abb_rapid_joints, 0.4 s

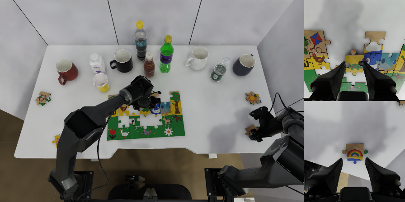R joints -45 93 -48 0 49 -70, 188 -488 27, -1 0 -100, 44 -90 -1, 63. L joints -43 123 -96 2 66 -47, 322 17 22, 0 -1 -100, 6 -100 1, 49. Camera 0 -8 850, 39 -1 -92, -1 -100 0
T_ROB_R: MoveAbsJ [-44.8,92.8,-47.6,-0.1,48.5,-70.0], vmax, fine, tool0;
T_ROB_R: g_MoveTo 62.8;
T_ROB_L: MoveAbsJ [-42.7,123.5,-96.3,1.8,66.5,-46.6], vmax, fine, tool0;
T_ROB_L: g_MoveTo 48.5;

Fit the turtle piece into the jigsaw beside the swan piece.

T_ROB_R: MoveAbsJ [-45.0,94.9,-46.7,-0.5,45.5,-70.2], vmax, fine, tool0;
T_ROB_R: g_MoveTo 63.0;
T_ROB_L: MoveAbsJ [-42.6,123.9,-95.7,1.8,65.5,-46.1], vmax, fine, tool0;
T_ROB_L: g_MoveTo 42.5;
